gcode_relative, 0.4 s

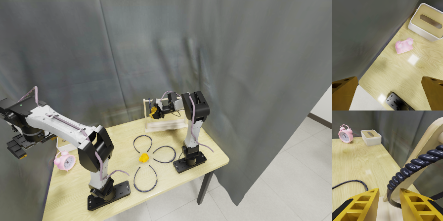R 356 -119 163, 42 85 -31, 90 -42 9, 28. L 169 428 309, 30 35 -89, 62 -78 -9, 94. Camera -389 90 787, 72 -31 -62, -40 -92 0

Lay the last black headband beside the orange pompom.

T1 G91 G1 X-0.3 Y0.6 Z0.2 A0.1 B0.0 C0.0 S0.0
T2 G91 G1 X0.0 Y0.0 Z0.0 A0.0 B0.0 C0.0 S94.0
